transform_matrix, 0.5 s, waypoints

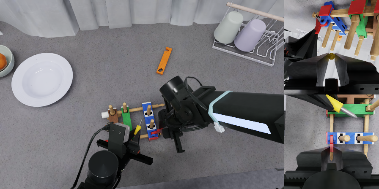R 287 -101 86, 4 32 -95, 100 -10 0, 7. L 290 -21 127, 61 -66 -43, 59 75 -31, 12. Camera 157 6 756, 36 -11 -92, -29 -96 1
right matrix: 0.090 0.995 0.035 0.287 0.944 -0.097 0.316 -0.101 0.318 0.005 -0.948 0.086; gripper: 0.007
left matrix: -0.531 0.585 0.613 0.290 0.062 0.748 -0.661 -0.021 -0.845 -0.313 -0.433 0.127; gripper: 0.012

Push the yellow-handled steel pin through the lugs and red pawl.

right matrix: 0.090 0.995 0.036 0.287 0.944 -0.097 0.317 -0.101 0.319 0.006 -0.948 0.086; gripper: 0.000
left matrix: -0.637 0.229 0.736 0.224 -0.131 0.909 -0.395 -0.033 -0.760 -0.348 -0.549 0.061; gripper: 0.000
